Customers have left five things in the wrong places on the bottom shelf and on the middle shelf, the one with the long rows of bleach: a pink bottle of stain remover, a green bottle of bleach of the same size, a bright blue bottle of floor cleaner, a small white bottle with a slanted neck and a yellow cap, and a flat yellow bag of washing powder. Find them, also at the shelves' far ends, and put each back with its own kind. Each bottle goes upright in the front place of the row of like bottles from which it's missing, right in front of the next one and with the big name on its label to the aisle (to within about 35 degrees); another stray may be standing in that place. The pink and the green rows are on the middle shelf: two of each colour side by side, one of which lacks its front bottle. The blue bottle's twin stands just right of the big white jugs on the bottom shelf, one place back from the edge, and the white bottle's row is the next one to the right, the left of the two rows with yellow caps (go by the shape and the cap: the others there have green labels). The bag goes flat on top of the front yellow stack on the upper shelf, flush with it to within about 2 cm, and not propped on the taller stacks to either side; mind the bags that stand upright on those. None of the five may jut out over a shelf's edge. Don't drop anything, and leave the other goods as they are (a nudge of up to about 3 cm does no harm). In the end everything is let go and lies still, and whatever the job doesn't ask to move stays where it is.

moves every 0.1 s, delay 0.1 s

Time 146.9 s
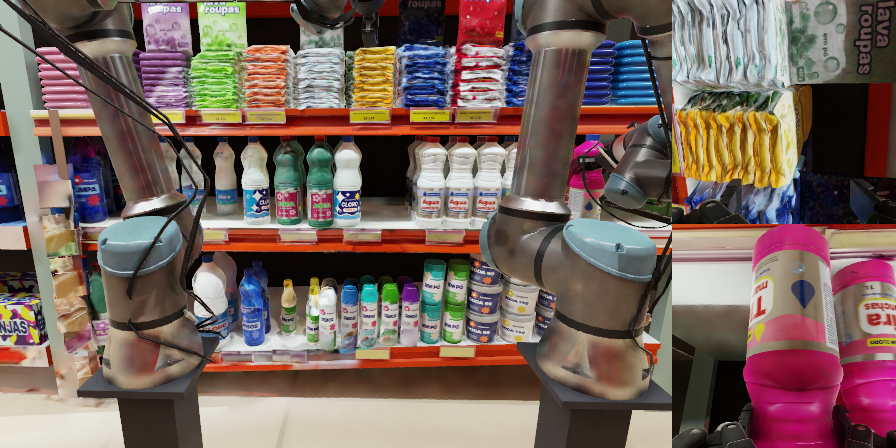C514 R669530525508535593400501508063 L524443511519524595505403524087

R500501505
R500501505
R500501504
R500501502
R500501501
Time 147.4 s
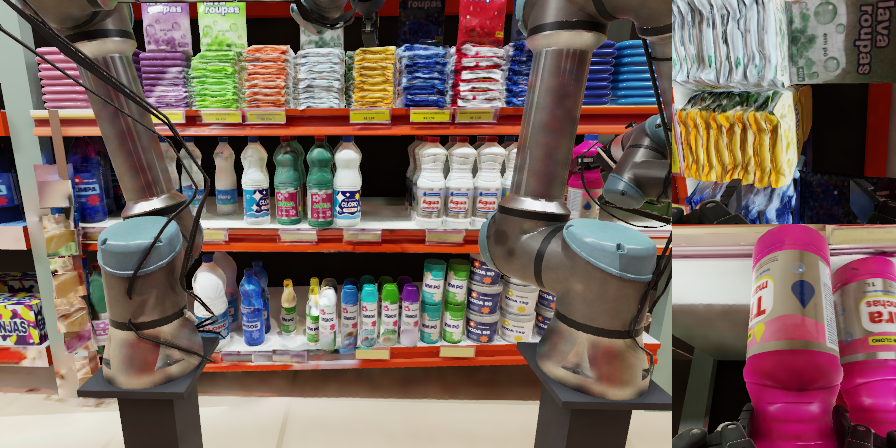C514 R669530526508535593400501508063 L524443511519524595505403524087

R501501501
hold
R500501504499500501490
R499501507
R499501510
R499501512
R500501513
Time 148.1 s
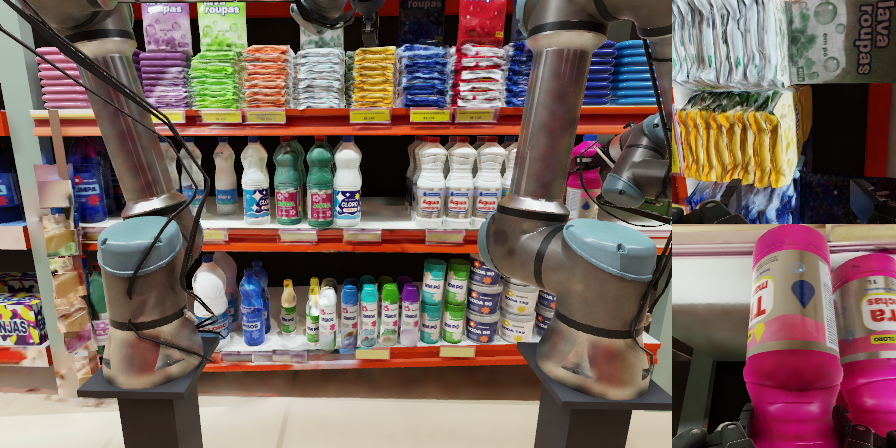C514 R669531528508536593400500508063 L524443511519524595505403524087

R500500510
R500500510
R500500510
R500500510
R500500510
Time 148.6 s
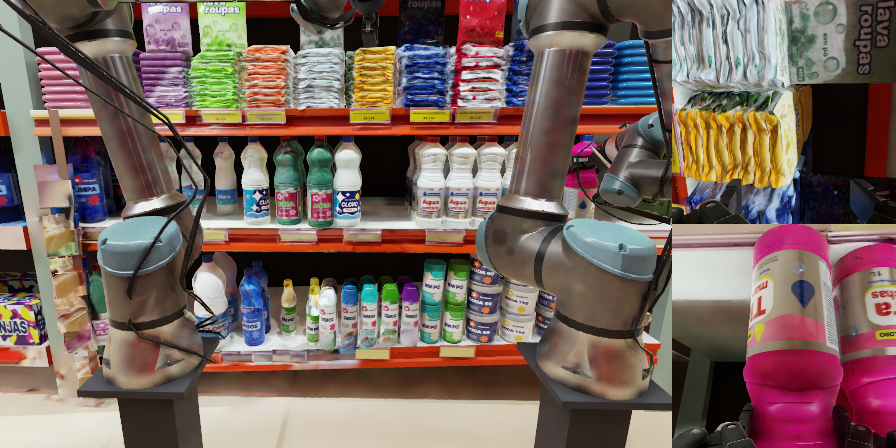C514 R669531531507536593400500508063 L524443511519524595505403524087

R500500508
R500500507
R500500507
R500500506
R500499506
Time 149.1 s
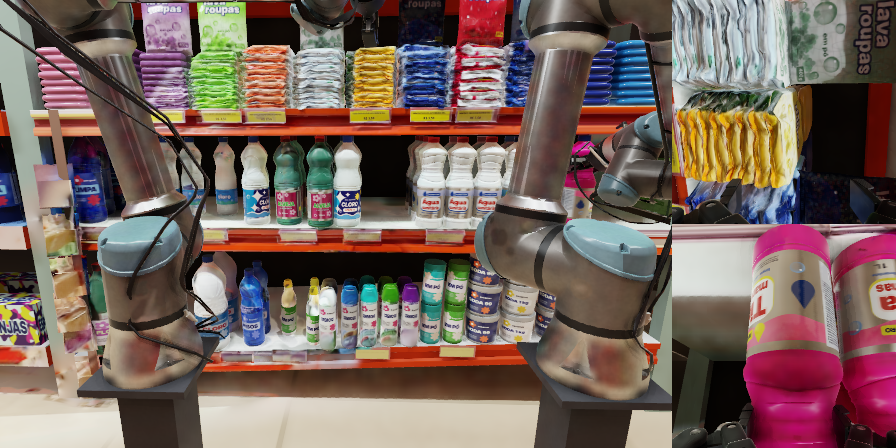C514 R669531534507536593400500508063 L524443511519524595505403524087

R500499506
R500499505
R500500505
R500500504
R501500504
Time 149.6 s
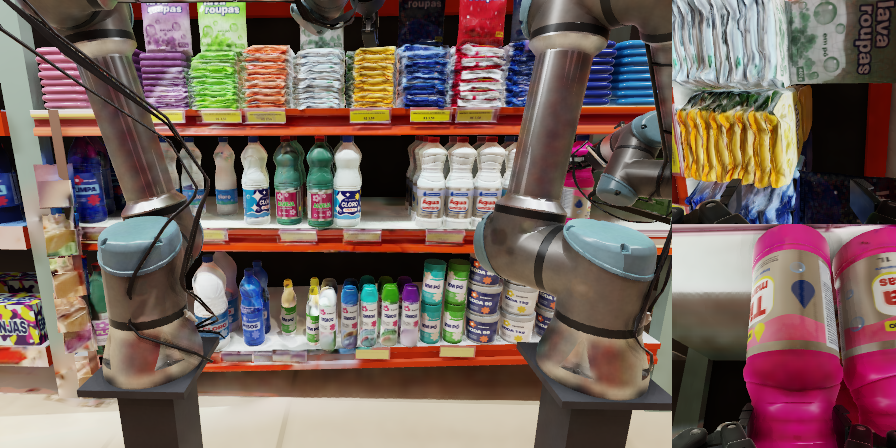C514 R669531535507536593400500508063 L524443511519524595505403524087

R501500504
R501500504
R500500504
R500500504
R500500504
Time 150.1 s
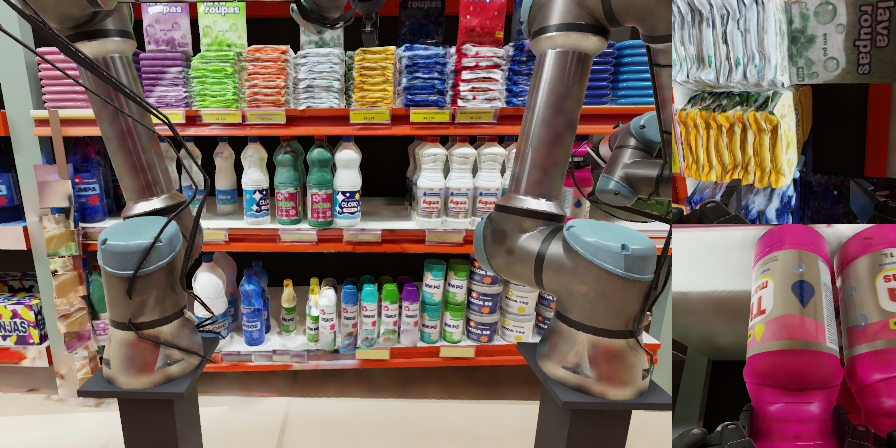C514 R669531537507536593400500508063 L524443511519524595505403524087

R500499503
R500499503
R500499502
hold
hold
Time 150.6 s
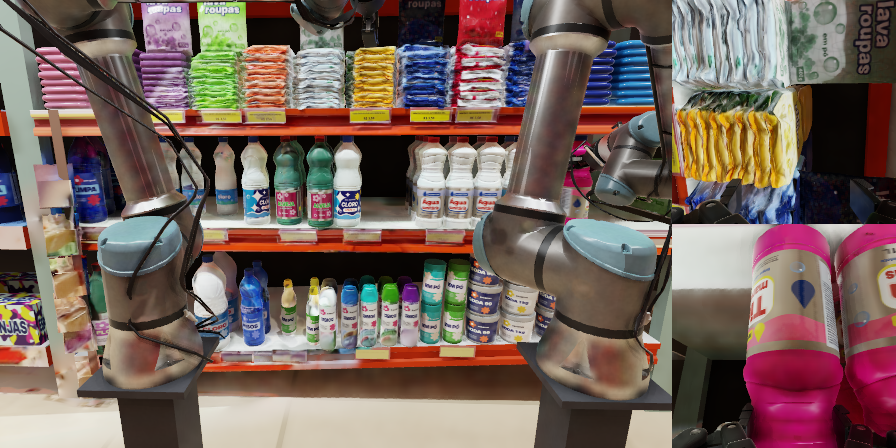C514 R669531538508536593400500508063 L524443511519524595505403524087

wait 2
R500500500
R500501500
R500501500500500500516
R500502500500500500516
R500502500500500500516
R500501500500500500516
R500501500500500500513
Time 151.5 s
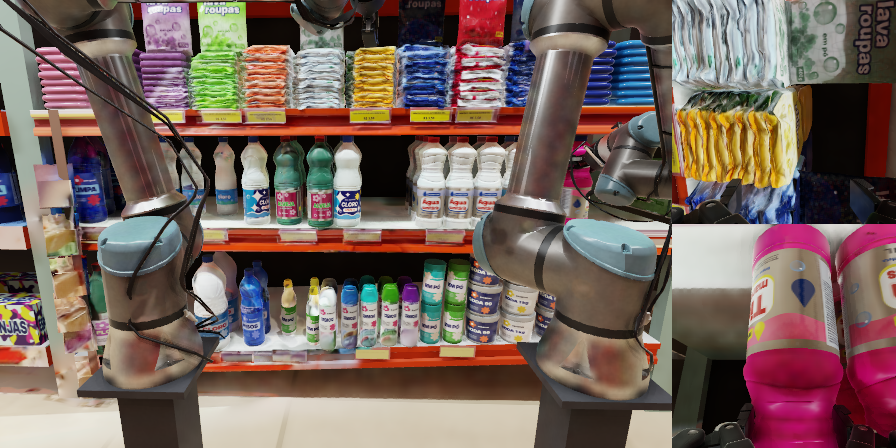C514 R669531538508536593400501508079 L524443511519524595505403524087

R500502500
R500502500500496500500
R499502500500492500500
R498502500500487500500
R499502499500483500500
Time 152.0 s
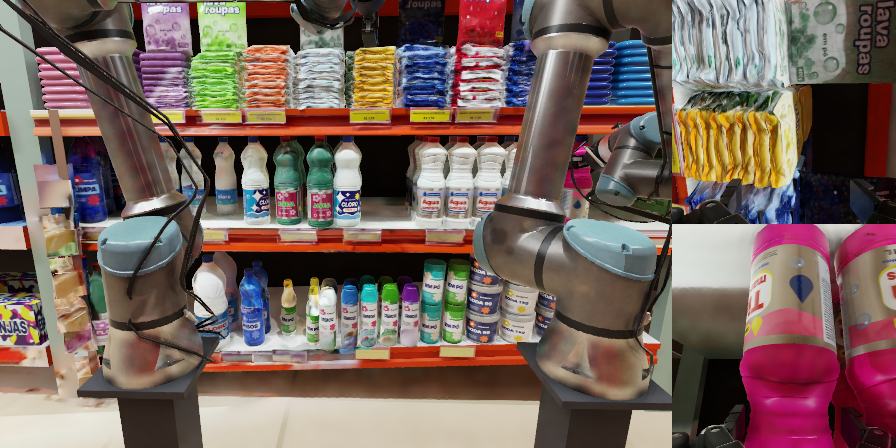C514 R669531538504536593400501504079 L524443511519524595505403524087

R499501499500480501500
R499501499500479501500
R499500499500478501500
R498499499500478500500
R498498499501477500500
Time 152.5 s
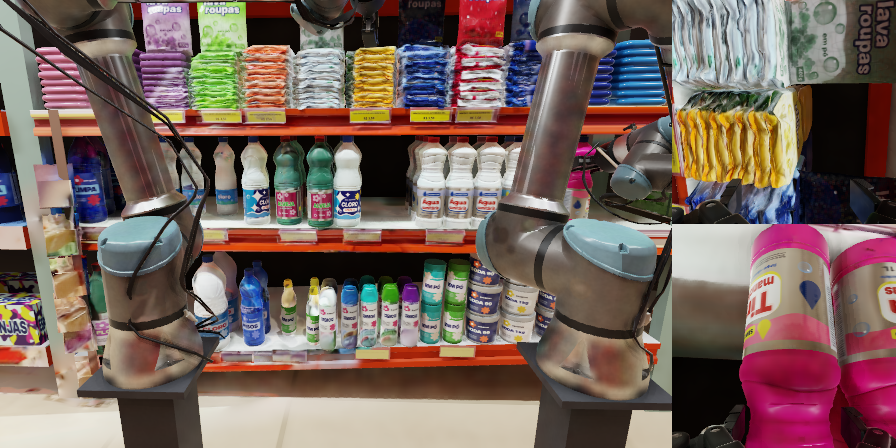C514 R668532538483537591402500482079 L524443511519524595505403524087

R498497498501477500500
R498497498501477500500
R498497498501477500500
R497497498501477500500
R497497497501477500500
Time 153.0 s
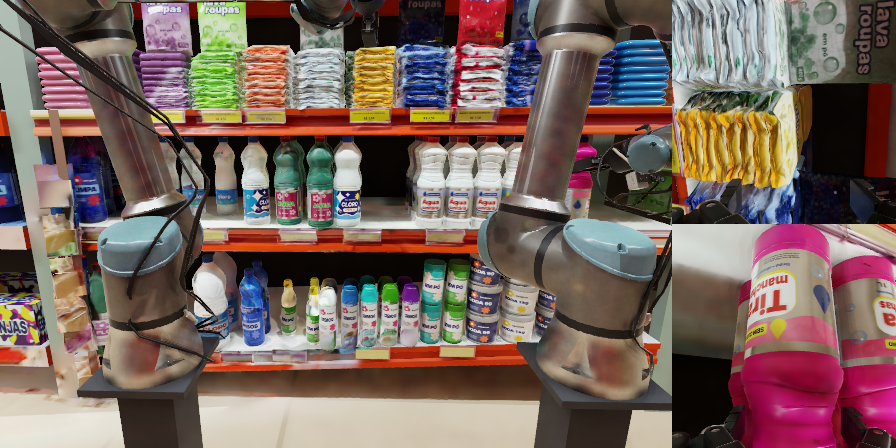C514 R668533538461537585409500459079 L524443511519524595505403524087

R497496497501477500500
R497497497501477501500
R497498496500477501500
R496498496500477501500
R495498497500478500500
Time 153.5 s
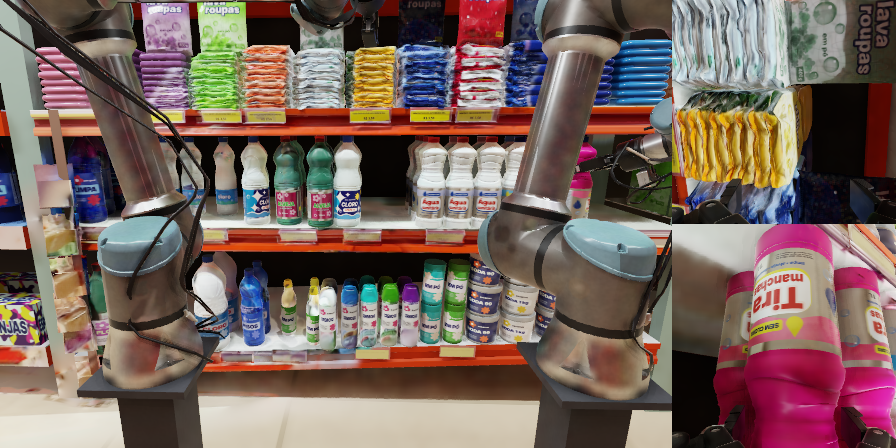C514 R667532537442536573421500438079 L524443511519524595505403524087

R496498497501480500500
R497498498501485500500
R498499498501490500500
R499499499500495500500
hold
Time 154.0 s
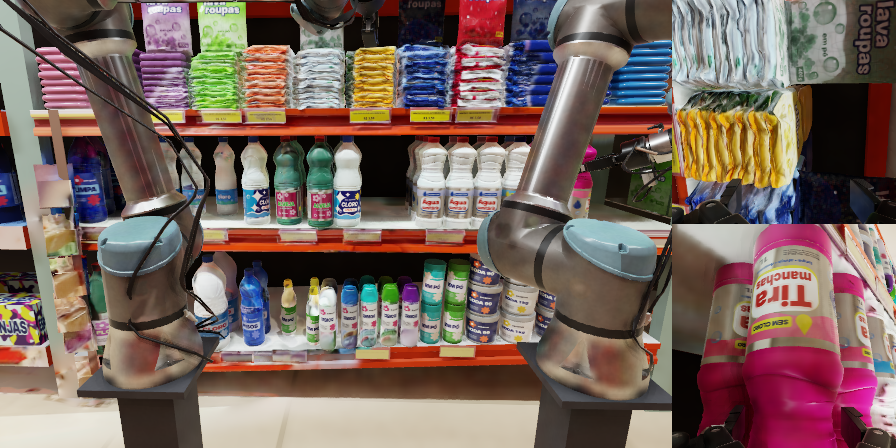C514 R666532537431536563433500426079 L524443511519524595505403524087

hold
hold
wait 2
R500501499
R501501500
R502501500500500500460
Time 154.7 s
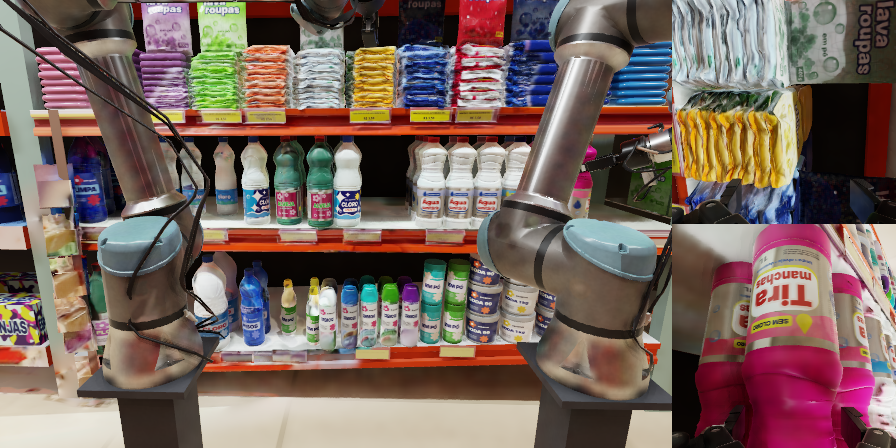C514 R666532537431536562433500425079 L524443511519524595505403524087

R503501500500500500460
R502501500500500500460
R502500500
R502500499500500500460
R501501499500500500460
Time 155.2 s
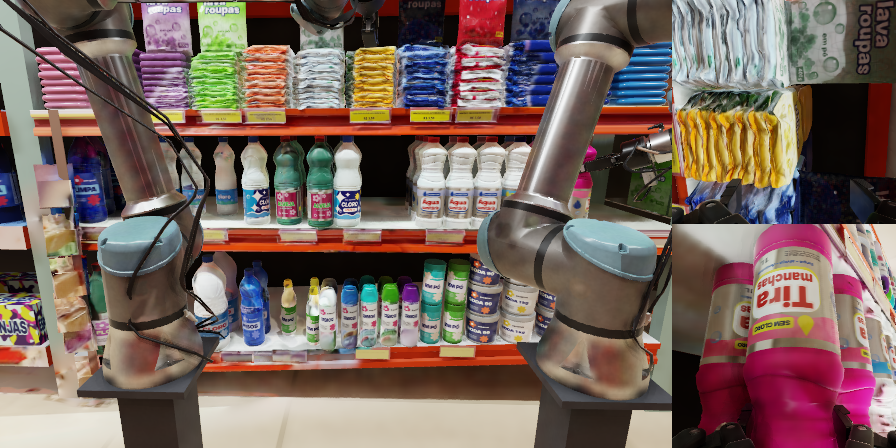C514 R666532537430536562433500425064 L524443511519524595505403524087

R501501499500500500460
R501501499500500500460
hold
R501499500
R500497500
R501497500500503500490
R501497501500507500490
R501497501500511500490
R501497501500513500490
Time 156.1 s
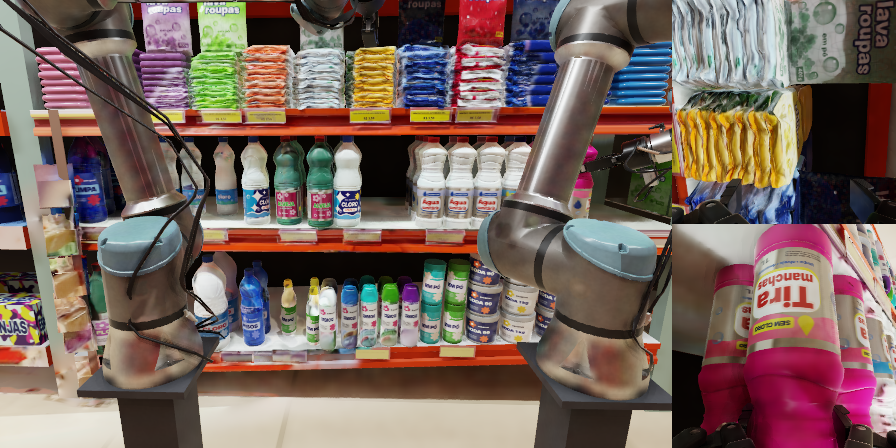C514 R667532537432536564431500427064 L524443511519524595505403524087

R501497501500515500490
R501497501501516500490
R501497501501516500490
R500497501501516500490
R500497501501516500490
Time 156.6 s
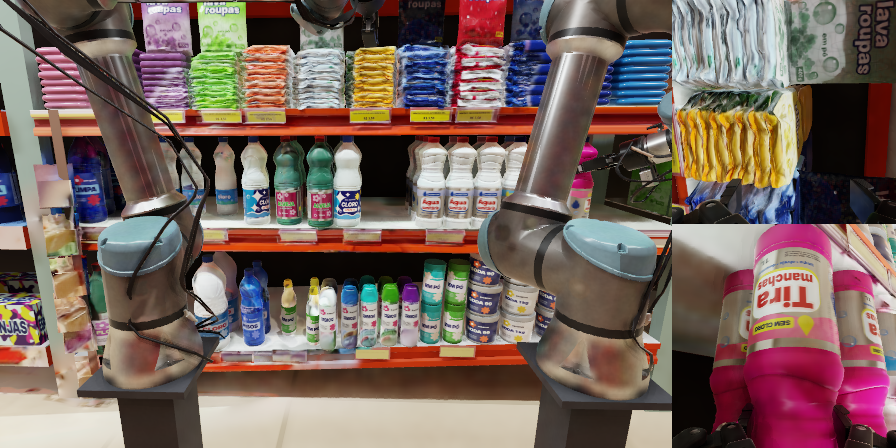C514 R668532537443536574421500439064 L524443511519524595505403524087

R500497501500516500490
R500497501500516500490
R500497501500516500490
R500497501501515500490
R500497501501515500490
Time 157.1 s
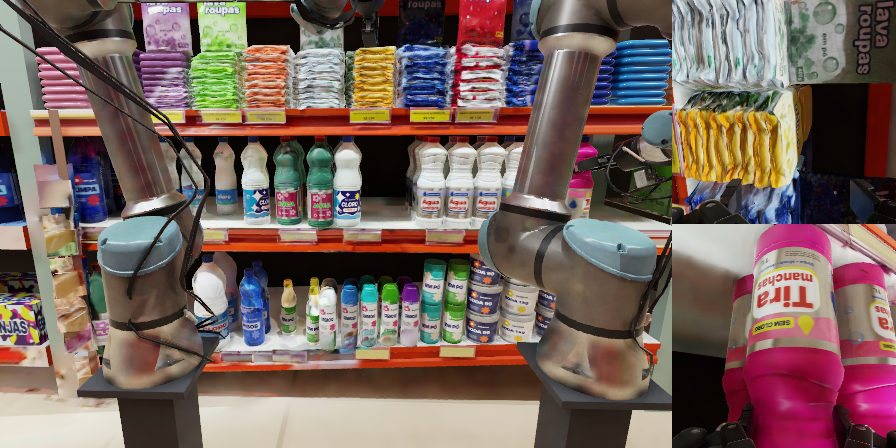C514 R668532538456537582412500453063 L524443511519524595505403524087

R500497501501515500490
R500497500501516500490
R500497500501516500490
R499497501501516500490
R499497501501515500490
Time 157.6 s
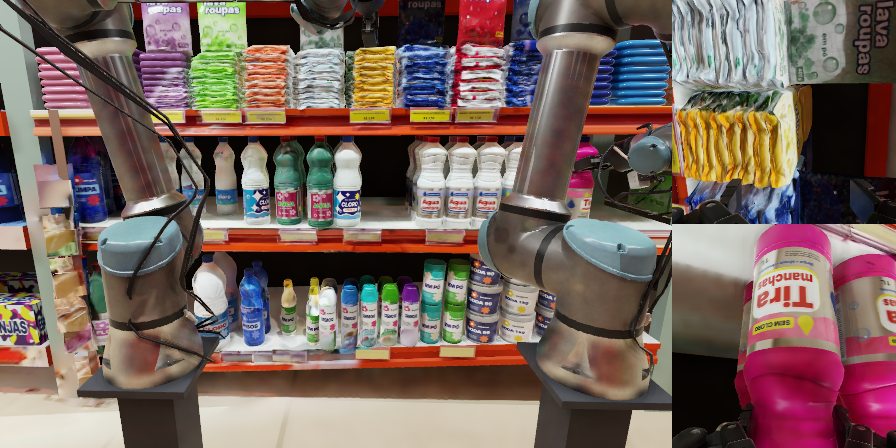C514 R669532538471537588405500468063 L524443511519524595505403524087

R499497501501515500490
R499497501501515500490
R499497501501515500490
R499497501501516500490
R500497501501516500490
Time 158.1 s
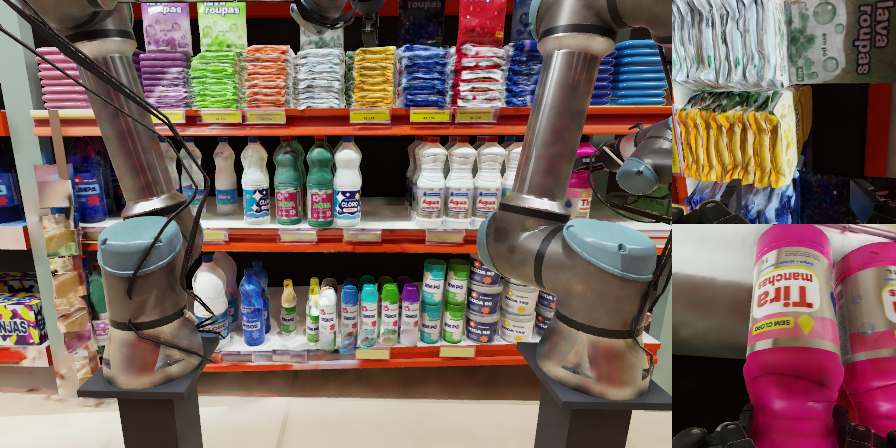C514 R669532538485536592401500484063 L524443511519524595505403524087

R500497501501516500490
R500497500501515500490
R500497500501515500490
R499497500501515500490
R499498500500513500490
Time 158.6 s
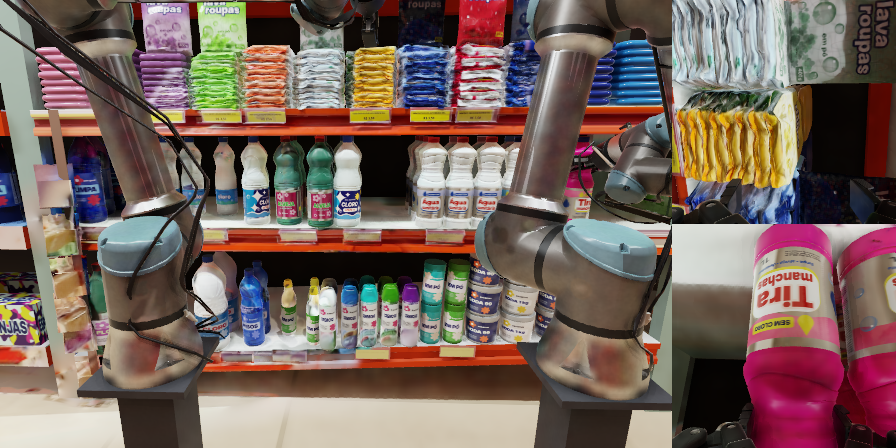C514 R670532538501536593400500501063 L524443511519524595505403524087

R499499500500510500490
R498499500500507500490
R498498500501504500490
R498498500
R498498500
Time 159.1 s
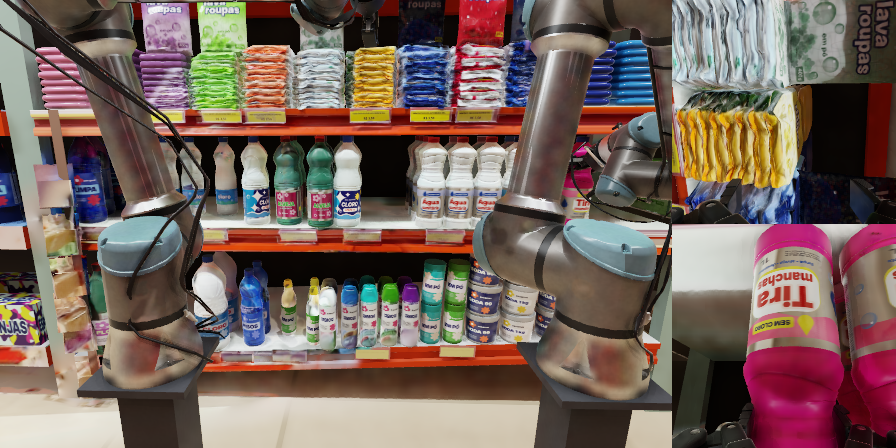C514 R670532538509536593400500510063 L524443511519524595505403524087

R498498501
R498499501
R498499501
hold
hold
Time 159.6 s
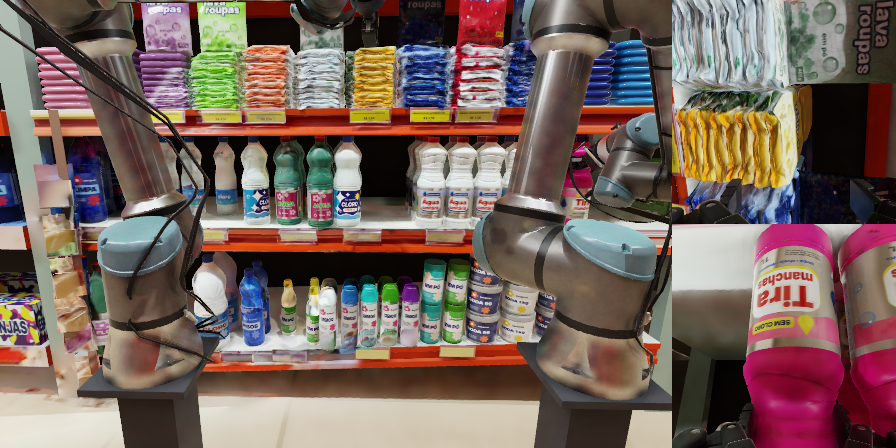C514 R670531538509536593401500510063 L524443511519524595505403524087

hold
hold
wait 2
R501500499499500500514
R501500499499500500514
R501499499499500500514
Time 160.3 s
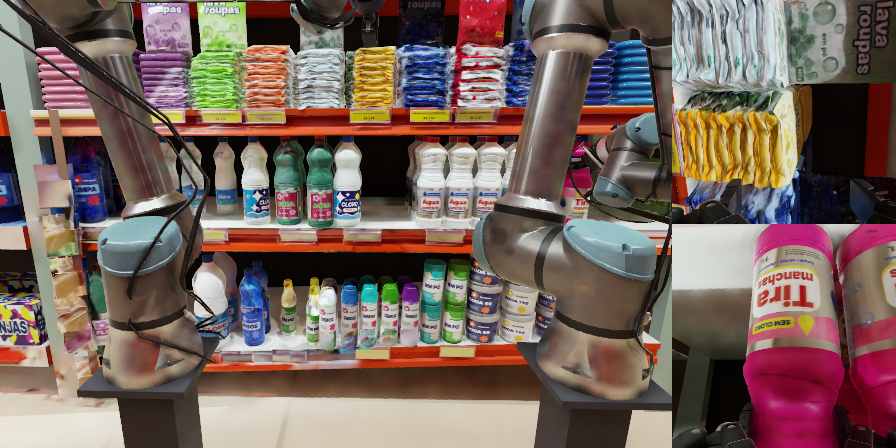C514 R670532538509536593400500510063 L524443511519524595505403524087

R501498499500500500514
R501499499500501500512
hold
R500500496
R499501493
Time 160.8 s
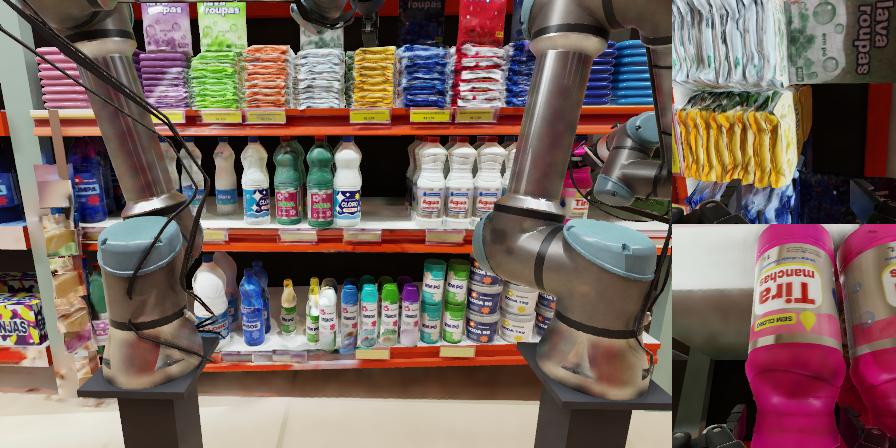C514 R670531538509536593400500510077 L524443511519524595505403524087

R498501488
R498501484
R497501481
R497501479
R497501478
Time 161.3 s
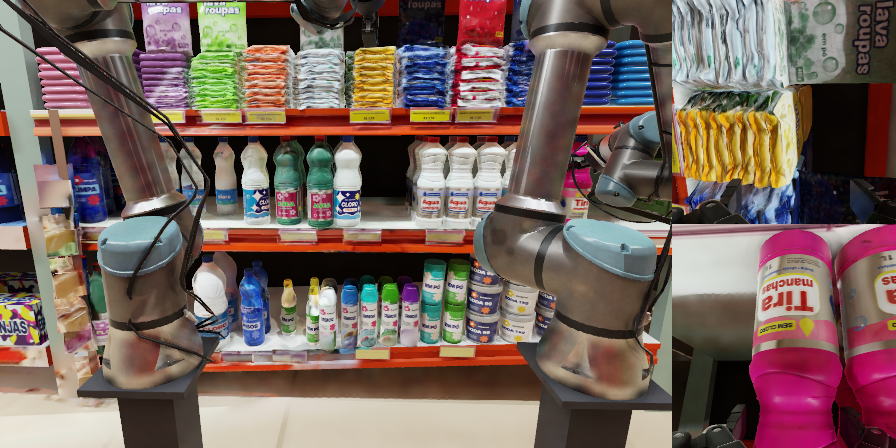C514 R670531534510536593401500510077 L524443511519524595505403524087

R497502478
R497502478
R497502479
R497501483
R497501484
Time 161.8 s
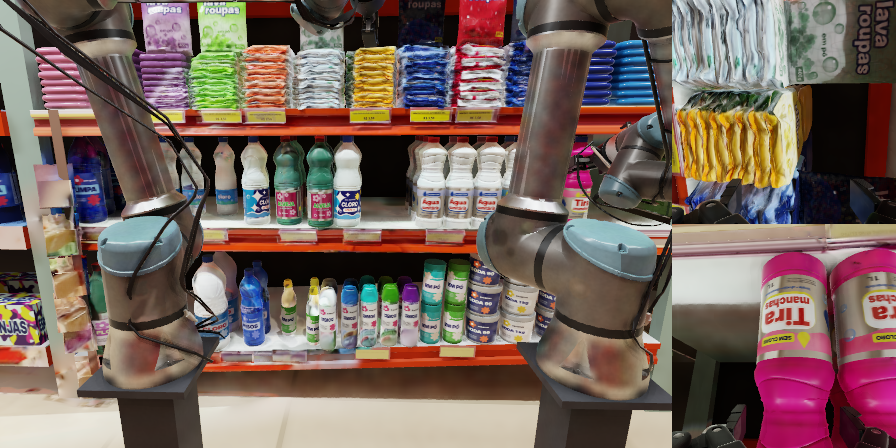C514 R669531527510536593401500510077 L524443511519524595505403524087

R497501485
R497501486
R498501489
R498500490500499500506
R498499491500499500506
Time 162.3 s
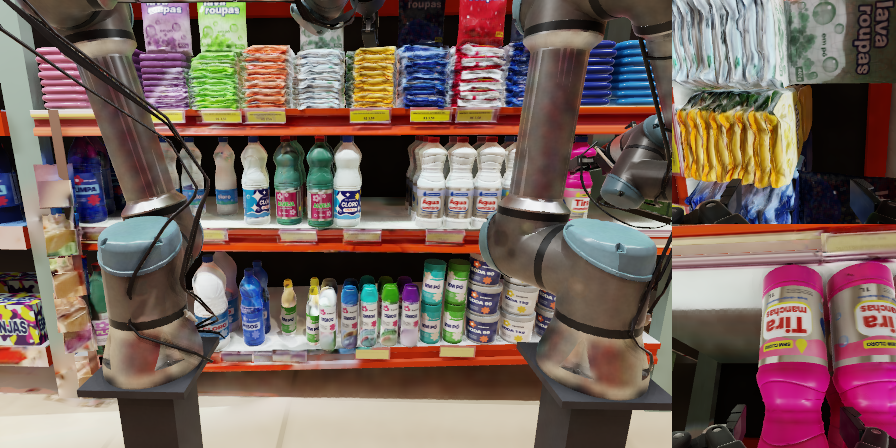C514 R669531523510536593401500510077 L524443511519524595505403524087

R498498491500499500506
R498498492500500500506
R498498493
R498496491
R498493488
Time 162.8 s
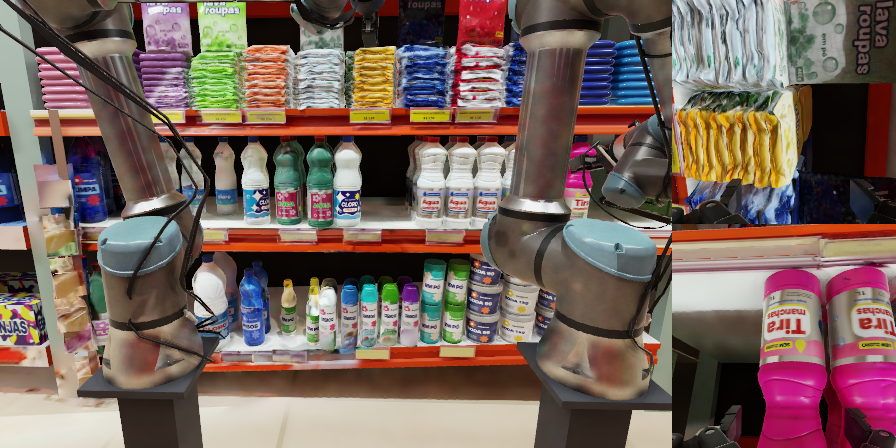C514 R668530521510536593401500510083 L524443511519524595505403524087

R498492487
R498492487
R498494490
R498497494
R499499497
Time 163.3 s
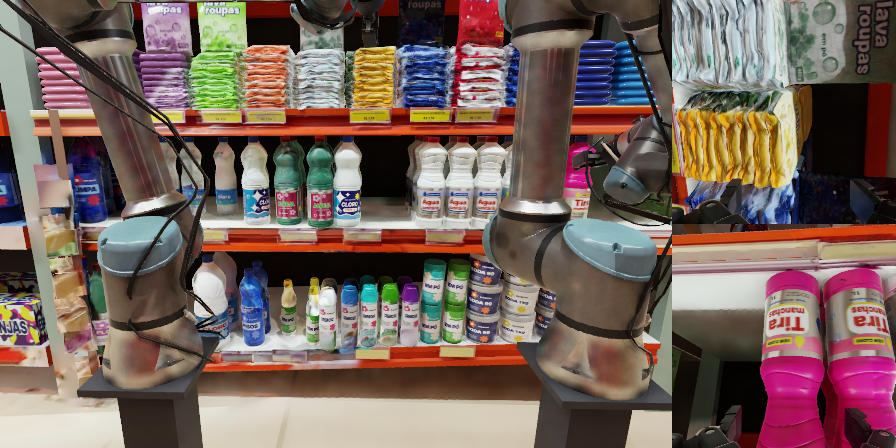C514 R668527517510536593401500510083 L524443511519524595505403524087

hold
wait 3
L500501497499502497500
L499502495498505494500
L499502495498505494500
L499502493497506493500
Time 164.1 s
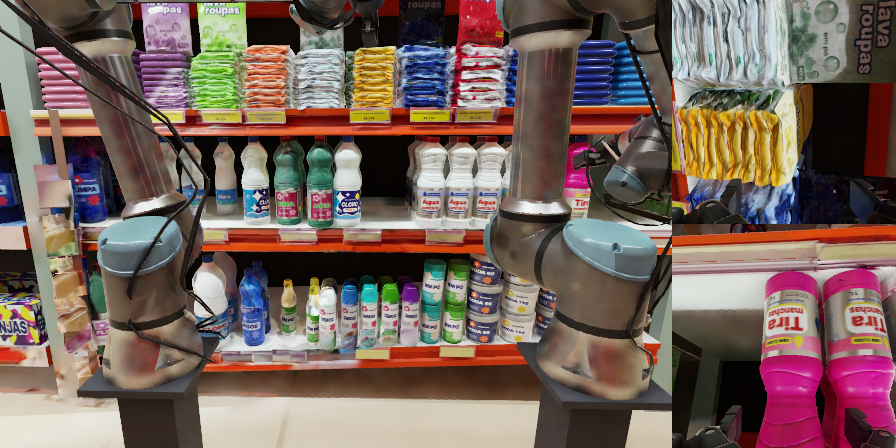C514 R668527517510536593401500510083 L524443510522524594503403524087

L498502493496506492500
L498502492496506492500
L498502492496506492500
L499502493496505493500
L499502494496505493500
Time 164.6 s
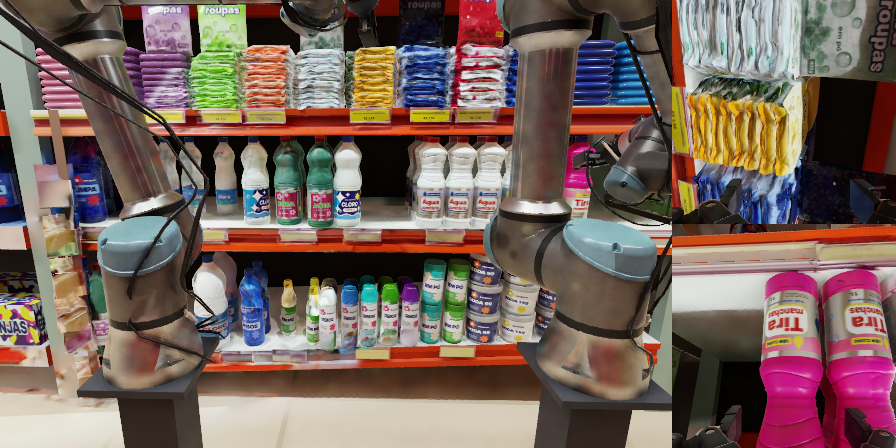C514 R668528517510536593401500510083 L524444508530526592497404528087

L499501494496505494500
L499501495496505494500
L499501495497504495500
L499501495497504495500
L499501496497503495500
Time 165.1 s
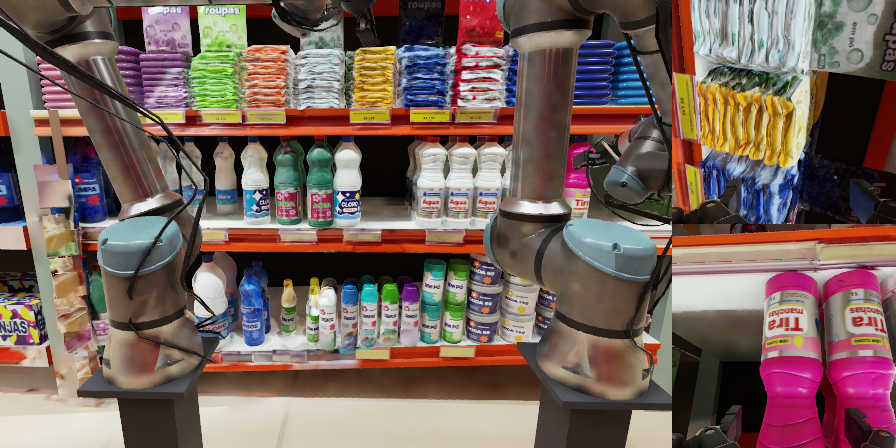C514 R668528517510536593401500510083 L524444506536527589493406532087

L499501496497503495500
L498501496497503496500
L499501497498503496500
L499501497498503497500
L499501497498503497500
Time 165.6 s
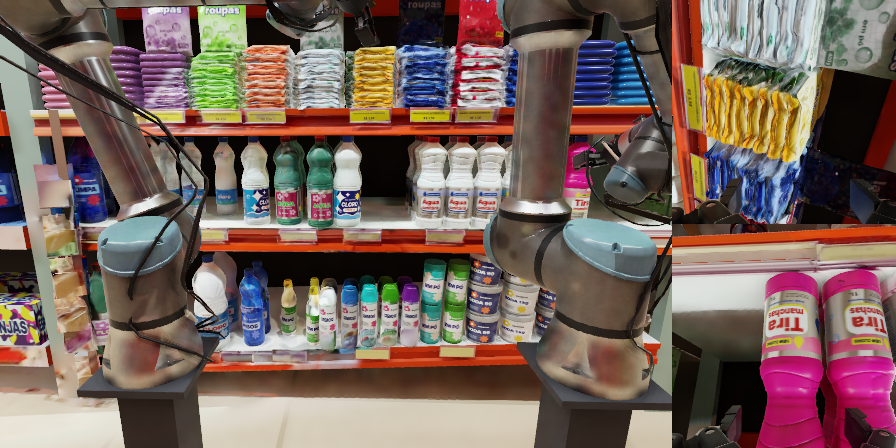C514 R668528517510536593401500510083 L524445505540528587489407535087

L499501497498503497500
L499501496497503496500
L499501496497503496500
L499501496497502496500
L499501497498502497500
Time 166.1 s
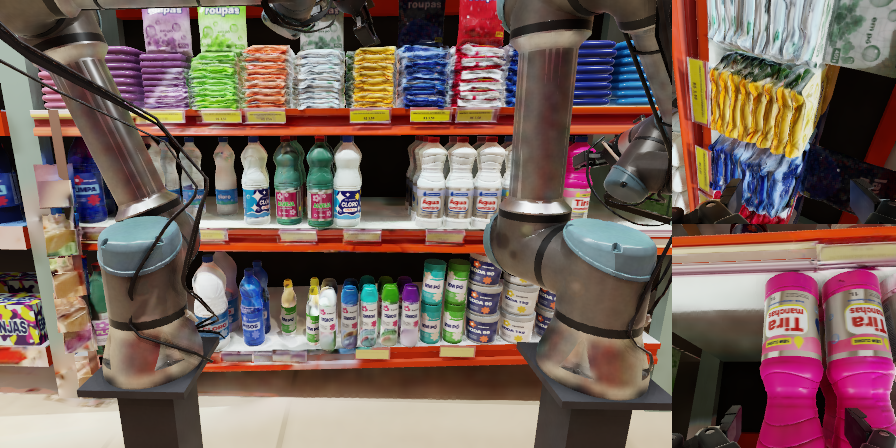C514 R668528517510536593401500510083 L524445504544529585487408538087

L499501498
hold
hold
L498504502
L494514506499500502500
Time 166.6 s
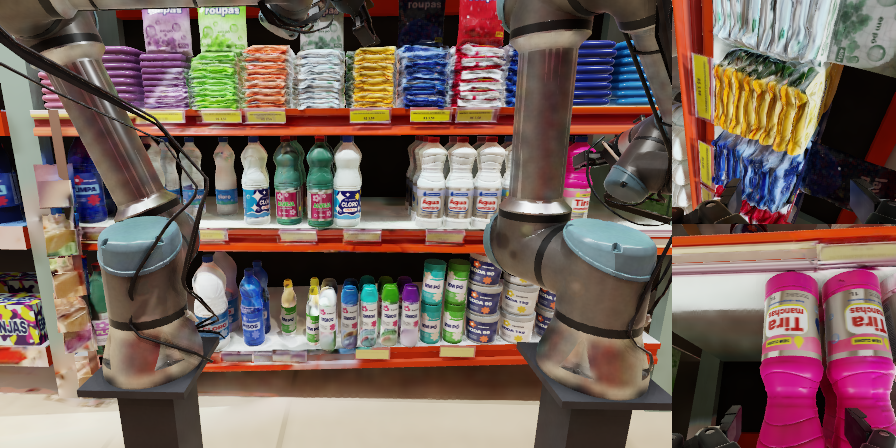C514 R668528517510536593401500510083 L523445503545529584486409539087

L488530513497501504500
L479551520495502507500
L469572527492503509500
L456592531490503510500
L443610532487504511500
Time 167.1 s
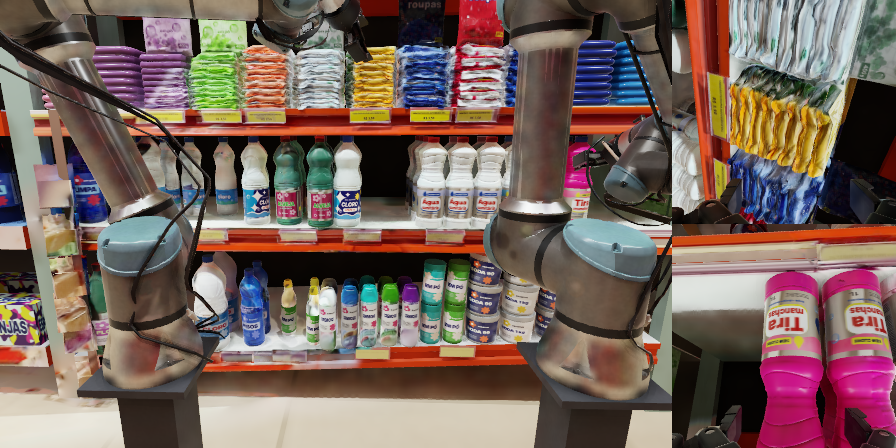C514 R668528517510536593401500510083 L518459508545536582492410543087

L452589524489503508500
L442598520487504508500
L431608514485504507500
L443587509488503506500
L431599502486504505500
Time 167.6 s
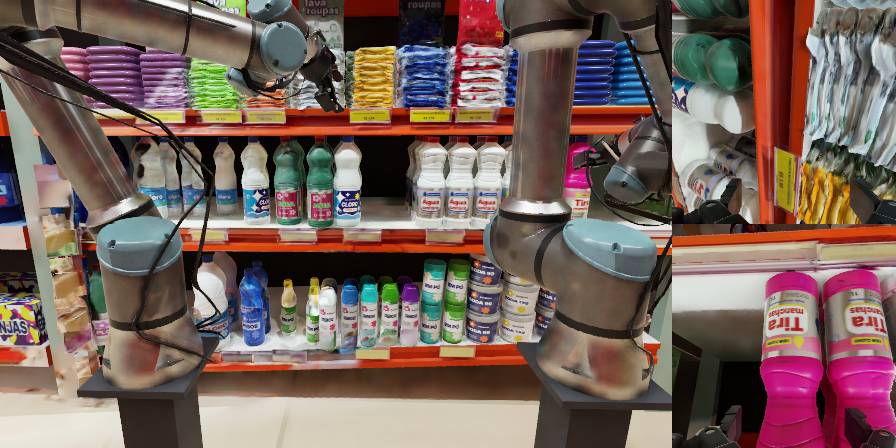C514 R668528517510536593401500510083 L500490515544551574502417556087

L421607492484504503500
L436586491486503502500
L426594481484503500500
L422597469483504498500
L437576472487503498500
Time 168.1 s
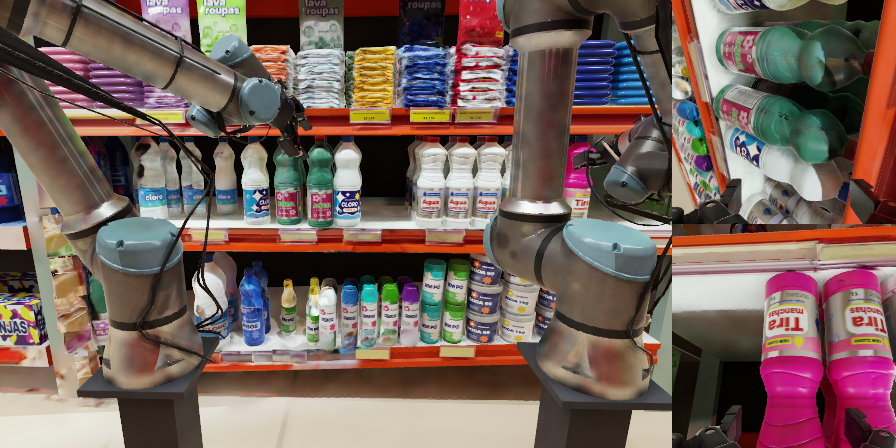C514 R668528517510536593401500510083 L479518513545562564506427568087

L433580461486503496500
L434578451485503494500
L433579440485502492500
L437575433485502490500
L446565431487502489500
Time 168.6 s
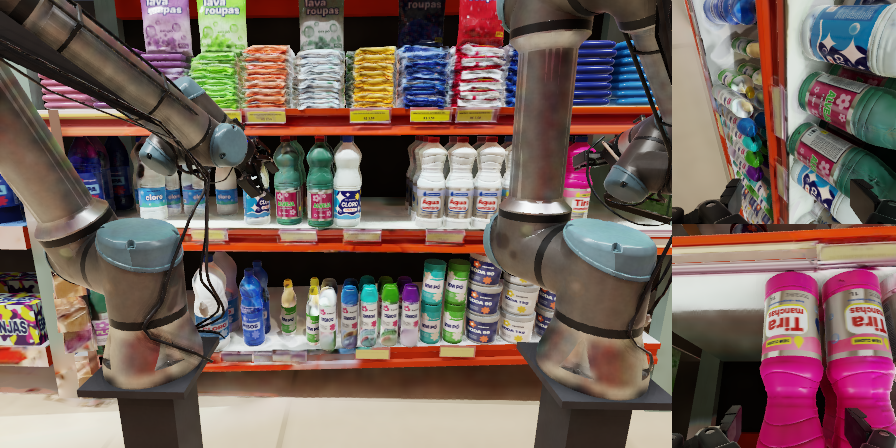C514 R668528517510536593401500510083 L459543499551569552504438578087

L456553436489501489500
L467540445491501490500
L478528459494500493500
L487517473496500495500
L493510484498500497500
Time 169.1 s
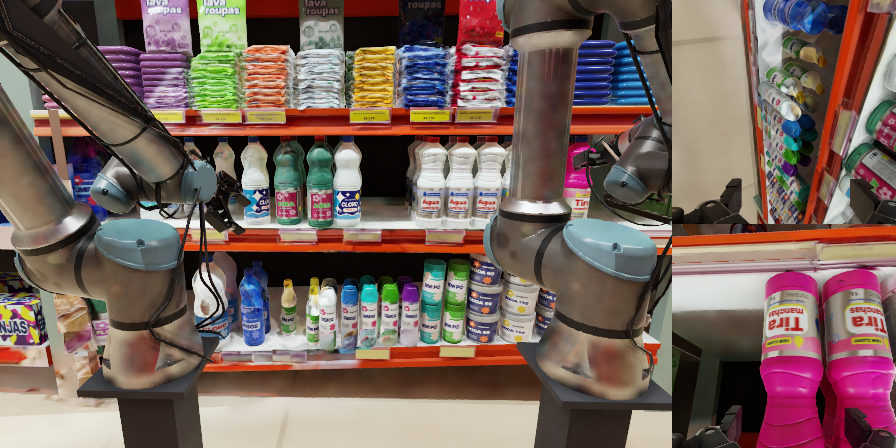C514 R668528517510536593401500510083 L448556482558568545499446584087

L496505492
L498502496
hold
hold
hold
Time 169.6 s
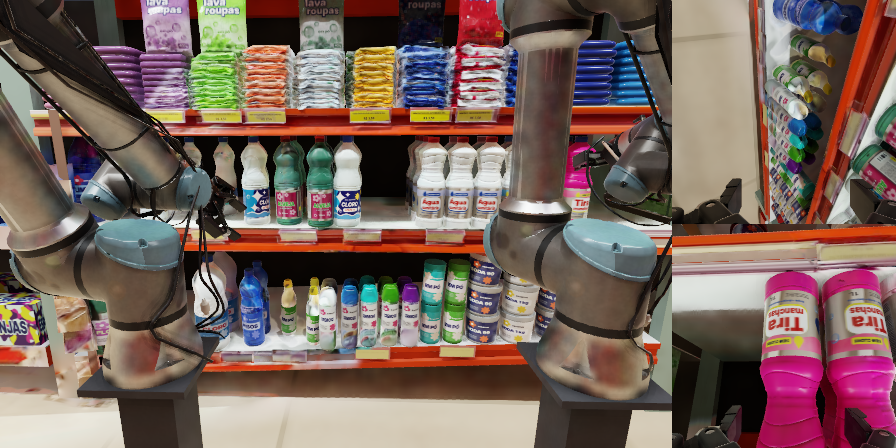C514 R668528517510536593401500510083 L447557480559568544498447584087

L499501502
L495501507500497500500
L489501515500494499500
L481502525500490497500
L471504535500486495500
L460508542500483494500
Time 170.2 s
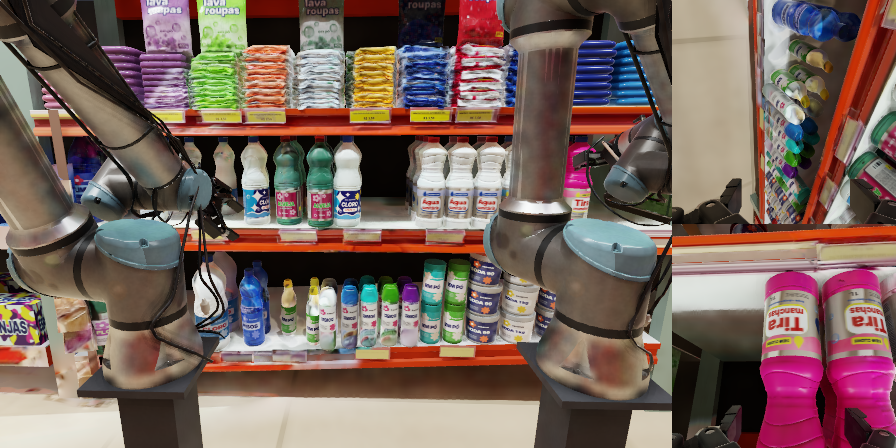C514 R668528517510536593401500510083 L443558484557567547493447584087

L448513548500480493500
L436519550500477492500
L424526550500474491500
L412533545501473491500
L403541538502471490500
